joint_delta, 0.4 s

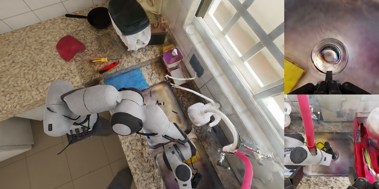R joints -4 -63 -7 -161 -1 127 -9, 355 -330 394, 49 2 -87, 1 -100 -2, 88. L joints -18 67 -35 -88 62 154 -24, 458 -298 -80, 13 -27 -95, -88 -47 1, 0. Camera 296 9 978, 11 27 -95, 92 -39 0

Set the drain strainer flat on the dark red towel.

R500500500500500500500501 L491538481557472449593501
